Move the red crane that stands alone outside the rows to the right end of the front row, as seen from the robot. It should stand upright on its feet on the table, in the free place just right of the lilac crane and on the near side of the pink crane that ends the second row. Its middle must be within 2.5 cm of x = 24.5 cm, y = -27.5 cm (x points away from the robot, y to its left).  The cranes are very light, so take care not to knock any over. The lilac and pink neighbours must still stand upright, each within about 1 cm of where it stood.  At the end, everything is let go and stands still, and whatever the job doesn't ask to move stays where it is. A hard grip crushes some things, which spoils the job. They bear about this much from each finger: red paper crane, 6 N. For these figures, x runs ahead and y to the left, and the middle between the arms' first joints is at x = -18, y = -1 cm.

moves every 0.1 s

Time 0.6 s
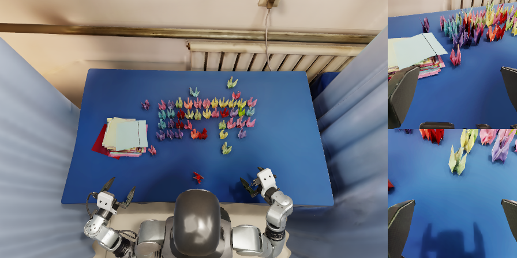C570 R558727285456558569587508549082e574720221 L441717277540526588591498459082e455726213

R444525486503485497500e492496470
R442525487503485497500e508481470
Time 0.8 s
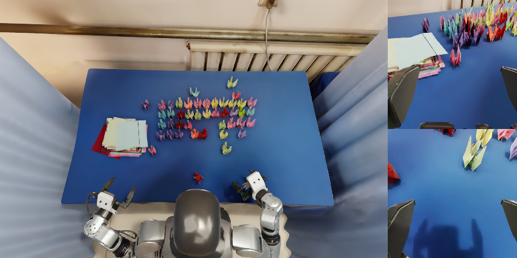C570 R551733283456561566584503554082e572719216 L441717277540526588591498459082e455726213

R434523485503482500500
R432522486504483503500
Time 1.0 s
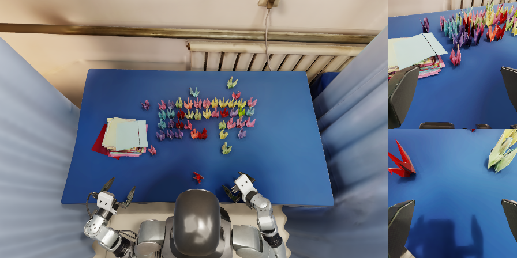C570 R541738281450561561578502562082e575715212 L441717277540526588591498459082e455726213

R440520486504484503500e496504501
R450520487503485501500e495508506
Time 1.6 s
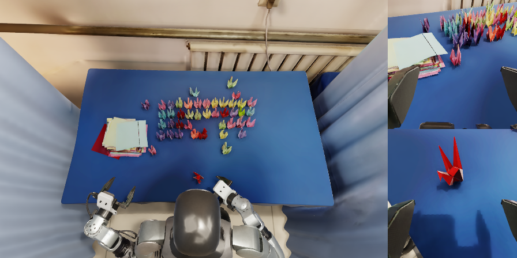C570 R523746276438559552564500577082e575717215 L441717277540526588591498459082e455726213

R496499497
R497499498
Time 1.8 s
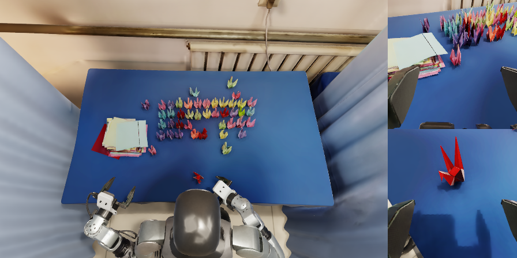C570 R523746276438559551564500577082e575717216 L441717277540526588591498459082e455726213

R497499498
R497499498
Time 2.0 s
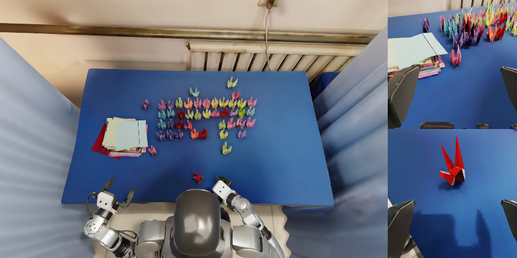C570 R523746276438559551564500577082e575717216 L441717277540526588591498459082e455726213

R497498498
R498498499
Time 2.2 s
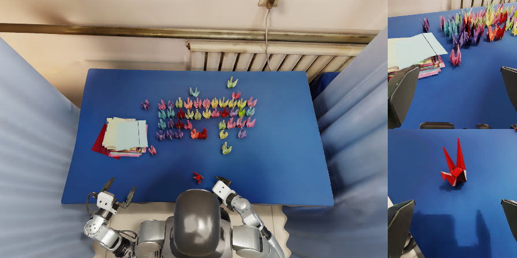C570 R522746276437559551563500578082e575717216 L441717277540526588591498459082e455726213

hold
hold
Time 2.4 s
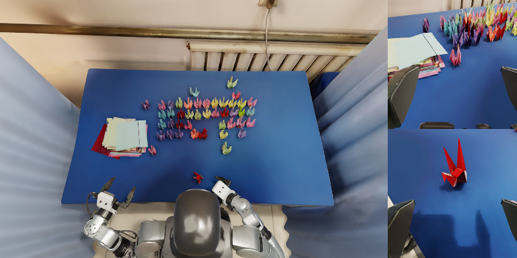C570 R522746276437559551563500578082e575717216 L441717277540526588591498459082e455726213

hold
R489508510500500501481
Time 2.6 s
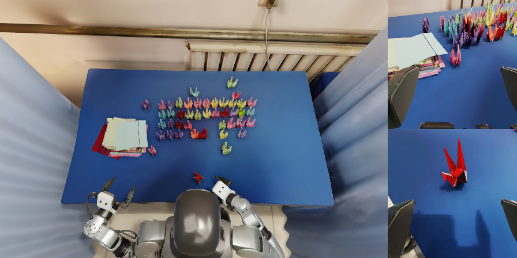C570 R522746276437558551563500578078e574718217 L441717277540526588591498459082e455726213

R478516519500500501481
R473524522499500500490
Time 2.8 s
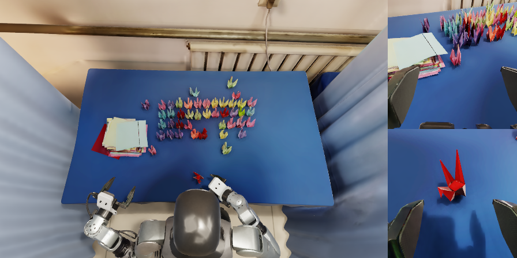C570 R517748281436556552563500578064e572721221 L441717277540526588591498459082e455726213

R475528518
R481524513
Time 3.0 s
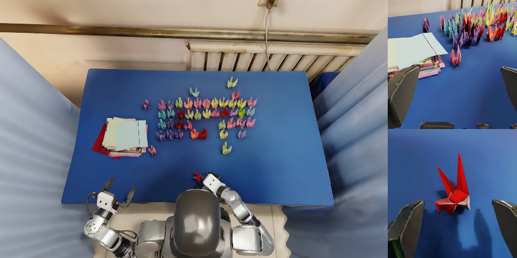C570 R513752284436558551563501578064e568724225 L441717277540526588591498459082e455726213

R486518510
R492510505
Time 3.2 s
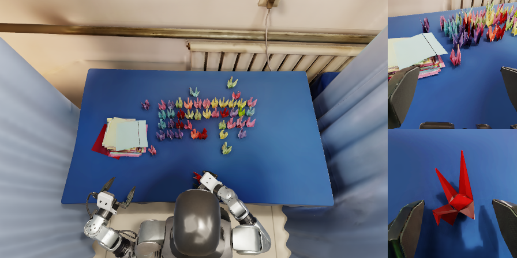C570 R511755285437559551563501578064e567726227 L441717277540526588591498459082e455726213

R496504503
R498500502
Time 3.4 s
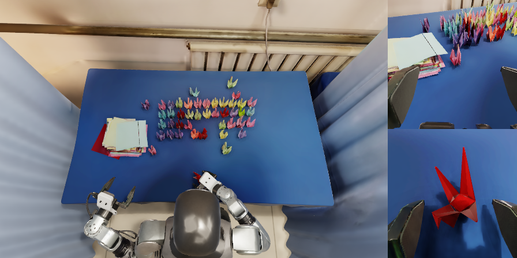C570 R510756285437559550563501578064e566726228 L441717277540526588591498459082e455726213

R499499502
R498498502
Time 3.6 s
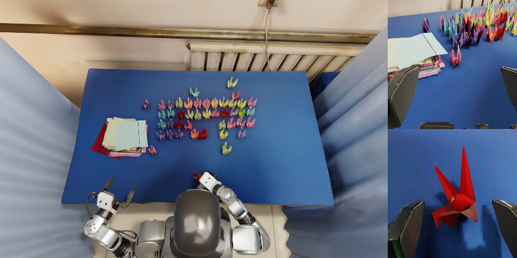C570 R510756285437559550563501578064e566726228 L441717277540526588591498459082e455726213

R498498502
hold
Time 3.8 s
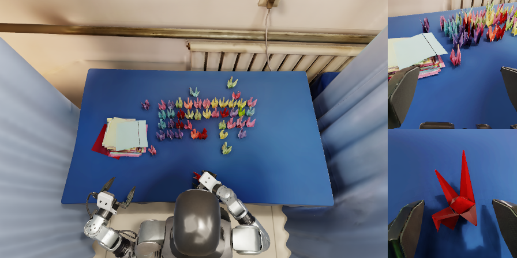C570 R510756286437559551563501578064e566726228 L441717277540526588591498459082e455726213

hold
hold
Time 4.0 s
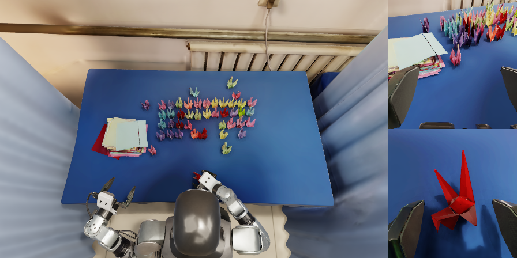C570 R510756286437559551563501578064e566726228 L441717277540526588591498459082e455726213

R500499500501500500472
R500499500500500500472
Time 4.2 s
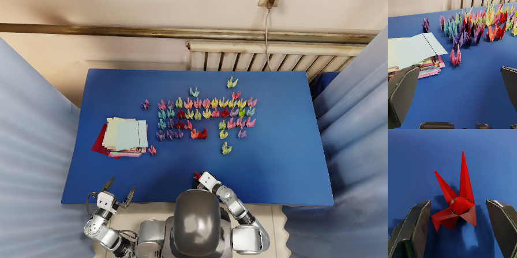C570 R510756286437558551563500578045e566726228 L441717277540526588591498459082e455726213

R500500500500500500485
hold
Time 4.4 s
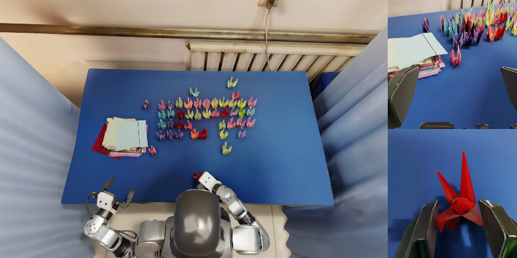C570 R510756286437558551563500578037e566726228 L441717277540526588591498459082e455726213

hold
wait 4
R500487500
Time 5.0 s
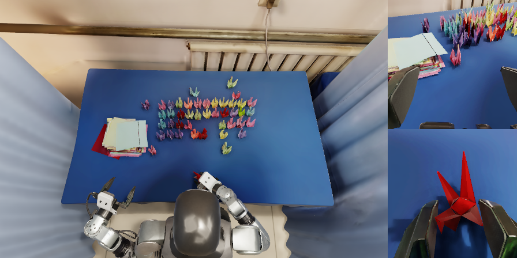C570 R510755286437558551563500578037e566726228 L441717277540526588591498459082e455726213

R500474500
R500477500
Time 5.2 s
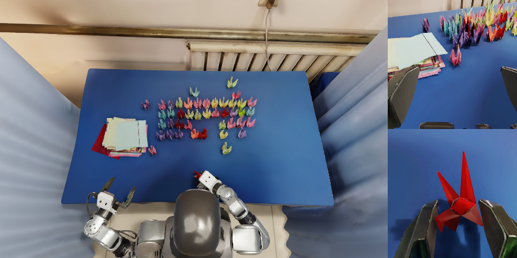C570 R510751286437558552563499578037e566726229 L441717277540526588591498459082e455726213

R500490499
hold
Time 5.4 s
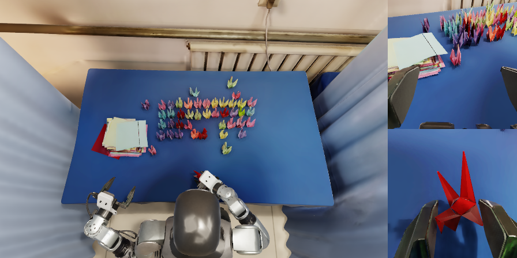C570 R510749286437558552563500577037e566726230 L441717277540526588591498459082e455726213

hold
hold
R514498502500505500500
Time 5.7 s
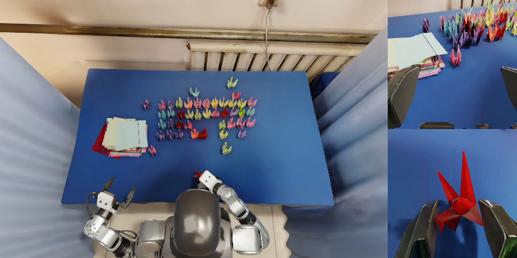C570 R511749286438559552564500577037e566726229 L441717277540526588591498459082e455726213

R527497505500509500500
R544496509500515500500
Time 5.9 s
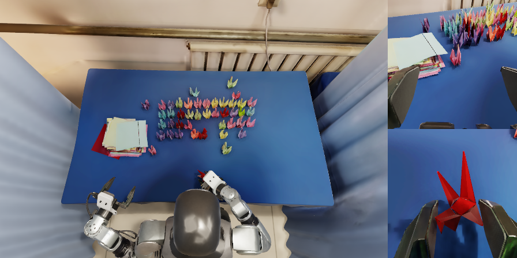C570 R516750287442560555569500572037e567725226 L441717277540526588591498459082e455726213

R553494513501518500500
R563493516502520500500
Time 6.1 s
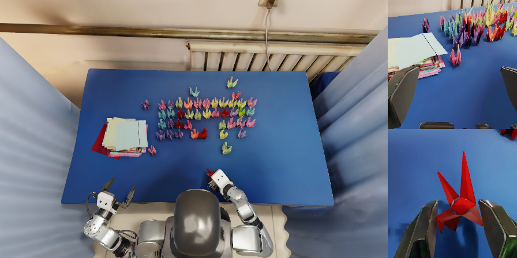C570 R526749288449560561577501564037e569724222 L441717277540526588591498459082e455726213

R569493519503520500500
R573494523502520500500
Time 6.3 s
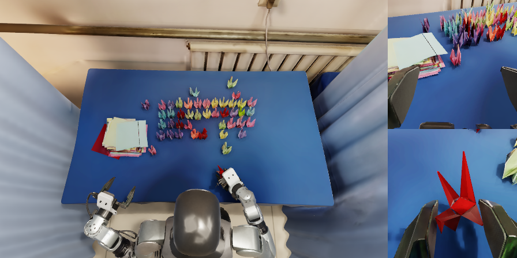C570 R538748292456559568584500554037e570722220 L441717277540526588591498459082e455726213

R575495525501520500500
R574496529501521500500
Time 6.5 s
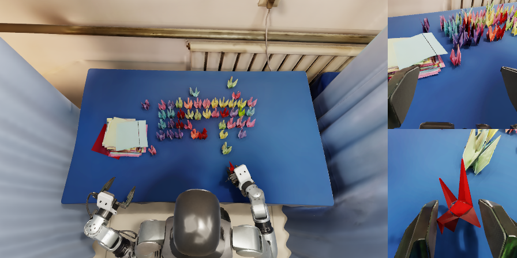C570 R550748296464559573590500544037e571721220 L441717277540526588591498459082e455726213

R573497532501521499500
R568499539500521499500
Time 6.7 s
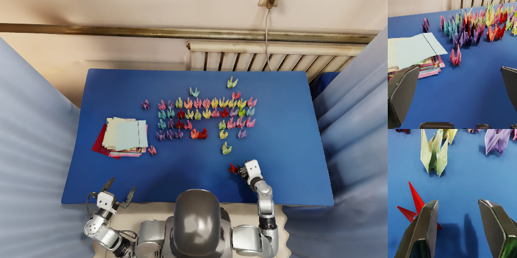C570 R561747303473558577595500533037e572721224 L441717277540526588591498459082e455726213

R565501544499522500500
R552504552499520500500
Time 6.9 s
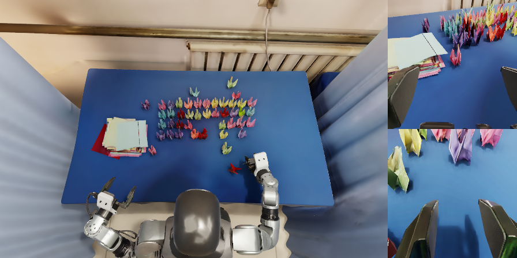C570 R570746312481557580598501522037e573721233 L441717277540526588591498459082e455726213

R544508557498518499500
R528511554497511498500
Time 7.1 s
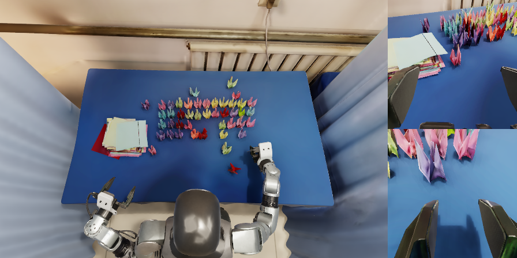C570 R575746323488556582599502513037e572720243 L441717277540526588591498459082e455726213

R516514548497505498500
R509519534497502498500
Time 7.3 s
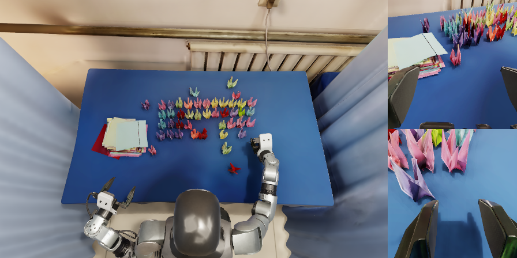C570 R577748332490558581599502510037e571717252 L441717277540526588591498459082e455726213

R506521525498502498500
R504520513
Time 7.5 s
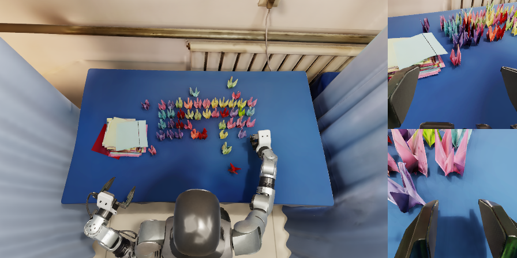C570 R577752336491559580600502509037e569715257 L441717277540526588591498459082e455726213

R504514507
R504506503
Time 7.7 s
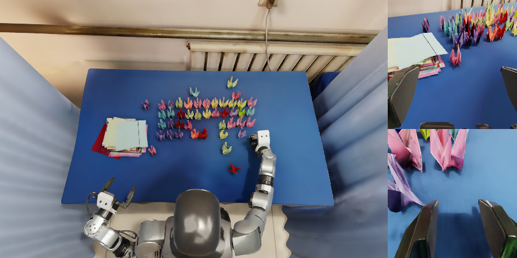C570 R578756336492560580600502509037e568715258 L441717277540526588591498459082e455726213

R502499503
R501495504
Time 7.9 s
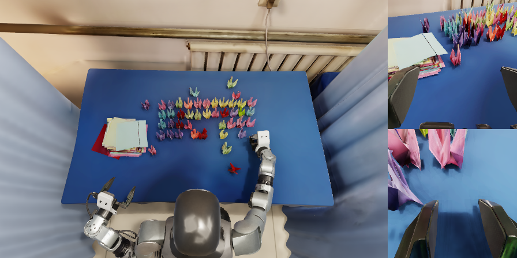C570 R578756336492560580600502509037e568715258 L441717277540526588591498459082e455726213

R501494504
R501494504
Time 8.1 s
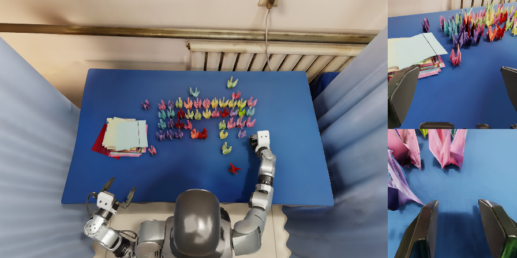C570 R578756336492560580600501509037e568715258 L441717277540526588591498459082e455726213

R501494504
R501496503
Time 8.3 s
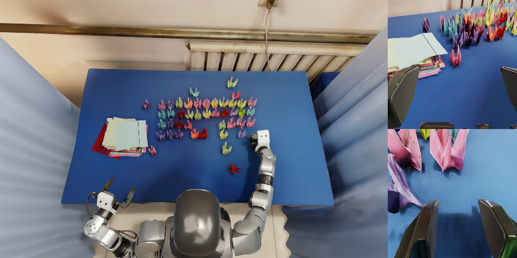C570 R578755337492559580600501509037e568715259 L441717277540526588591498459082e455726213

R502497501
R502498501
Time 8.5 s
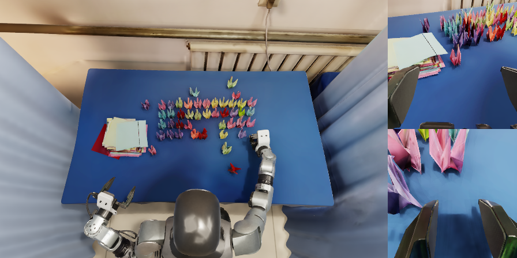C570 R578755337492559580600501509037e568715259 L441717277540526588591498459082e455726213

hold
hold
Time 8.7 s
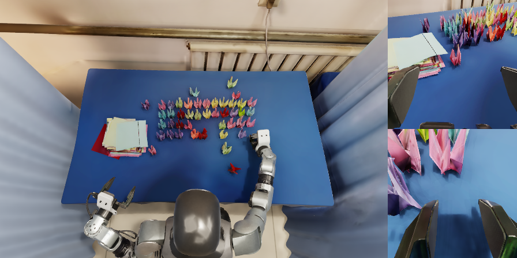C570 R578755337492559580600500509037e568714259 L441717277540526588591498459082e455726213

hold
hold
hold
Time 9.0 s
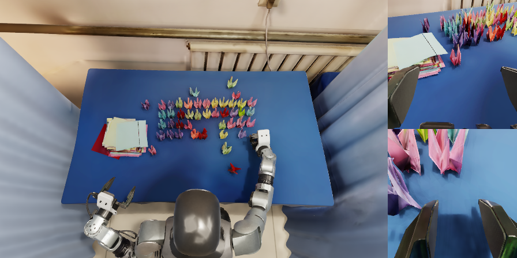C570 R578755337492559580600500509037e568714259 L441717277540526588591497459082e455726213

R503492490500495501513
R505485481499489503513
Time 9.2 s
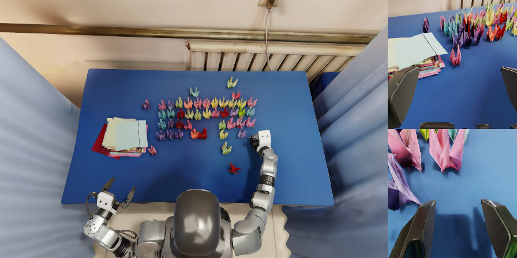C570 R580754335490559580599500513045e570714257 L441717277540526588591497459082e455726213

R503474468499483505508
R497467460499480508500
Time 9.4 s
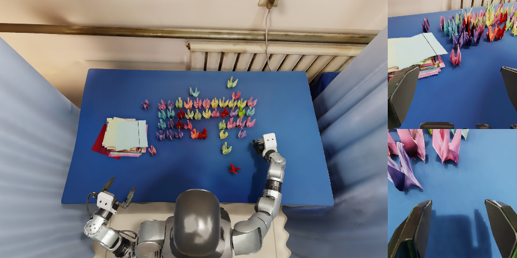C570 R582750328480561577597502523049e575714252 L441717277540526588591497459082e455726213

R490466454499478509500
R483466453500478509500
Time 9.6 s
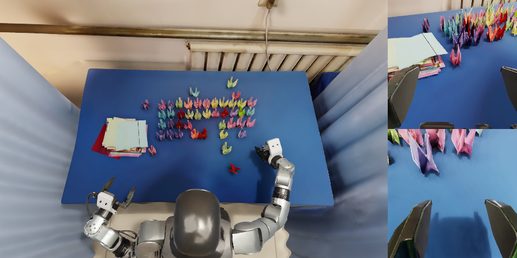C570 R581744319468561572593507536050e580712244 L441717277540526588591497459082e455726213

R477475450500478509500
R475481448501478509500
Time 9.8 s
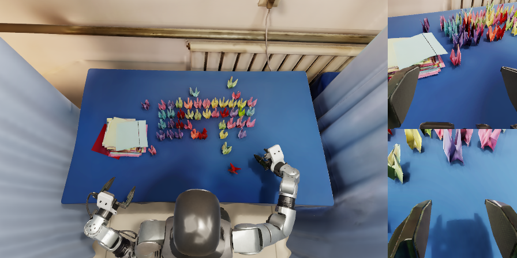C570 R577742309455560566587512548050e582711237 L441717277540526588591497459082e455726213

R475490448501478509500
R477496449502479509500
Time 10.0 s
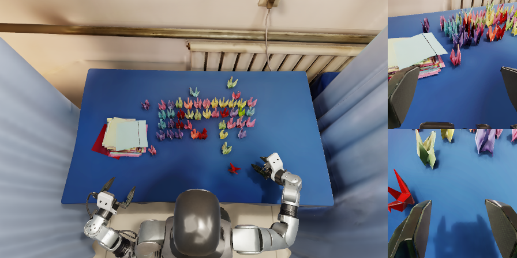C570 R572741299444558558579517559050e583711231 L441717277540526588591497459082e455726213

R480504457501479508500
R481508465501479508500
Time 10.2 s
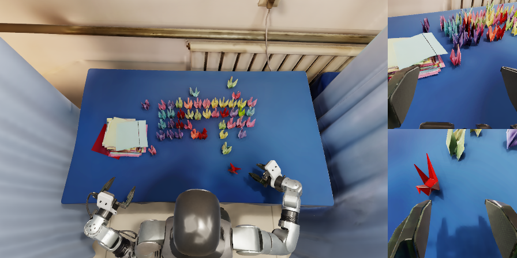C570 R568742292433555550569520570050e583711227 L441717277540526588591497459082e455726213

R484512478500482507500
R486515485499485505500
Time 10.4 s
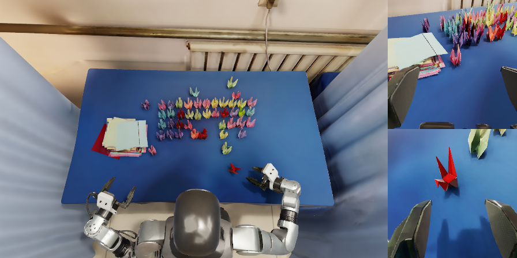C570 R565744288426552542559522578050e582712228 L441717277540526588591497459082e455726213

R493510493499492503500
R499506495499498501500e502498501
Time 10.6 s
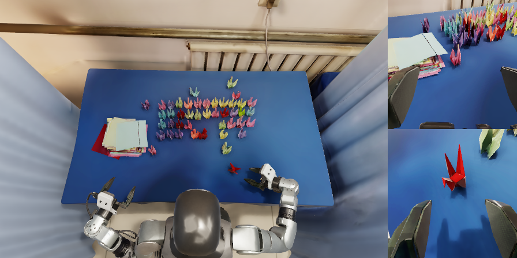C570 R563745287423552537554523581050e582712229 L441717277540526588591497459082e455726213

R502503497e502496498
R502500498
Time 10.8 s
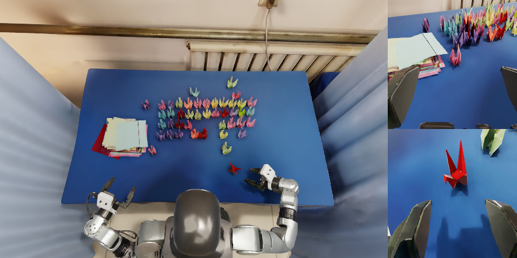C570 R563746287423552537554523581050e583712229 L441717277540526588591497459082e455726213

R502500499
R503500499
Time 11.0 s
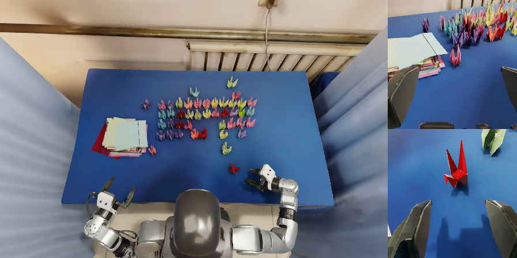C570 R563746287423552537554523581050e583712229 L441717277540526588591497459082e455726213

R502499500
hold
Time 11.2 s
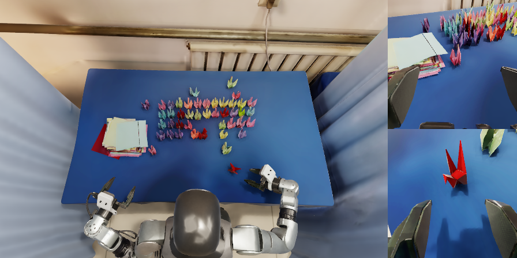C570 R564746287423551538555523580050e583712228 L441717277540526588591497459082e455726213

hold
hold
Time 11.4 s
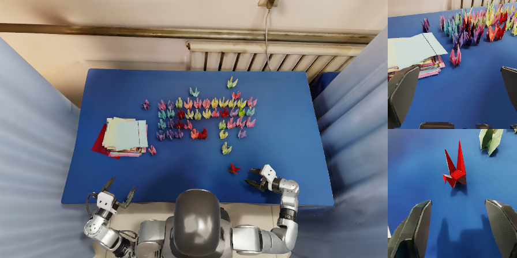C570 R564746287423551538555523580050e583712228 L441717277540526588591497459082e455726213

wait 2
R491506505499500501506
R483512510499500502506
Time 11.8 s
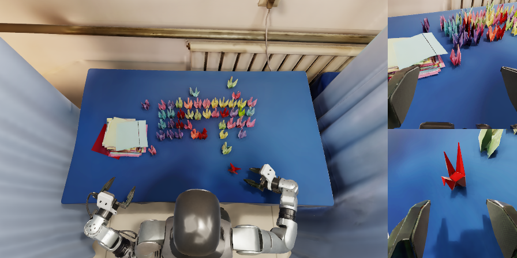C570 R562746288423550539555524580053e582712229 L441717277540526588591497459082e455726213

R476517512499500503500
R476520510
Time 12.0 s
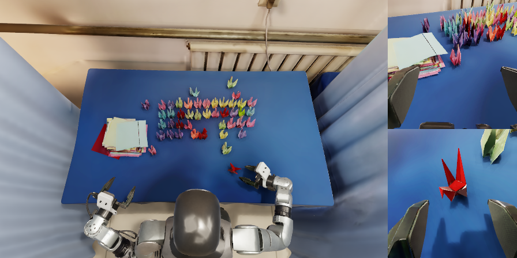C570 R558749291422548539555525580055e580715231 L441717277540526588591497459082e455726213

R479518508
R482515507
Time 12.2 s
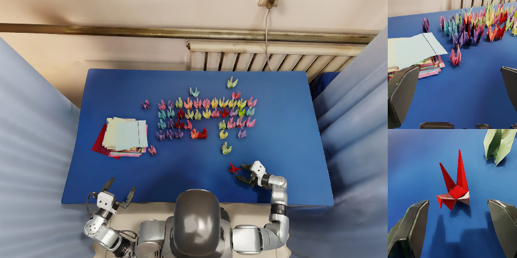C570 R554751292422548539555525579055e579716232 L441717277540526588591497459082e455726213

R485512505
R486510504e498501506
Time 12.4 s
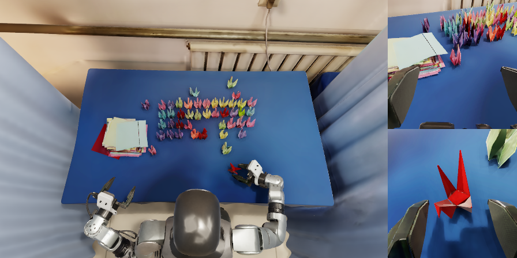C570 R552753293422549539556525579055e578717233 L441717277540526588591497459082e455726213

R488509504e499501506
R488507504
